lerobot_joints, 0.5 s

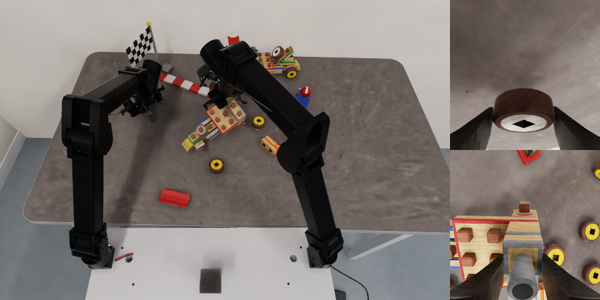R joints 36 128 133 -75 15 -4, 439 -51 189, 40 -2 -92, 55 -80 25, 31. L joints -13 130 105 -44 -25 131, 519 265 58, 37 34 -86, -66 75 1, 51. Camera -142 -32 836, 52 -1 -86, 0 -100 1
{"right_j1.pos": 35.7, "right_j2.pos": 127.8, "right_j3.pos": 133.0, "right_j4.pos": -75.4, "right_j5.pos": 14.7, "right_j6.pos": -4.2, "right_grip.pos": 36, "left_j1.pos": -13.2, "left_j2.pos": 130.3, "left_j3.pos": 105.1, "left_j4.pos": -44.3, "left_j5.pos": -24.7, "left_j6.pos": 130.6, "left_grip.pos": 58}

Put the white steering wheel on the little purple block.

{"right_j1.pos": 35.7, "right_j2.pos": 127.8, "right_j3.pos": 133.0, "right_j4.pos": -75.4, "right_j5.pos": 14.7, "right_j6.pos": -4.2, "right_grip.pos": 0, "left_j1.pos": -14.2, "left_j2.pos": 119.8, "left_j3.pos": 92.5, "left_j4.pos": -38.6, "left_j5.pos": -24.5, "left_j6.pos": 135.5, "left_grip.pos": 11}
